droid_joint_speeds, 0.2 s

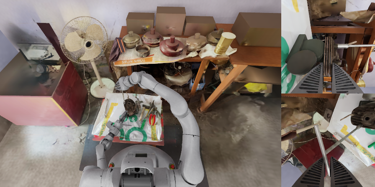R joints 60 -8 -109 -60 -133 9 -42, 688 206 404, 36 61 -71, -75 -27 -61, 14. L joints 59 -3 -20 -88 -78 46 -17, 606 149 126, 89 -45 0, 0 0 100, 23. Camera -93 -32 1290, 63 3 -78, 1 -100 -3

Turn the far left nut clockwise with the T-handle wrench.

[-0.11, 0.08, 0.28, 0.02, 0.64, 0.95, 0.36, 1.00, 0.00, 0.00, 0.00, 0.00, 0.00, 0.00, 0.00, 1.00]
